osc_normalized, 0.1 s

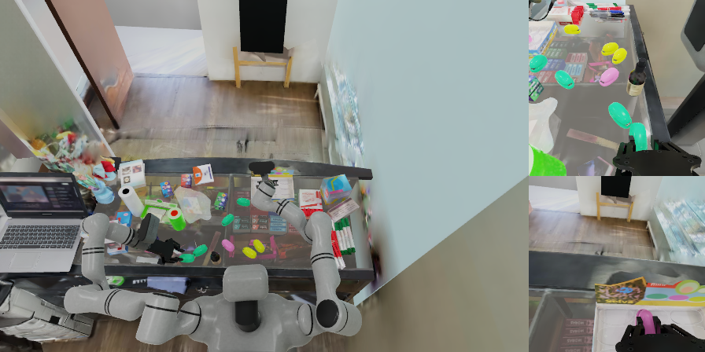R 597 -60 43, 65 -6 -76, 3 -99 11, 19. L 253 275 47, 0 -64 -77, -100 0 0, 30. Camera -145 -20 1156, 57 -2 -82, 1 -100 3

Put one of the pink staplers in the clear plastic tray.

[-0.001, 0.001, -0.016, 0.000, 0.000, 0.000, 0.76, 0.000, 0.000, 0.000, 0.000, 0.000, 0.000, 0.02]
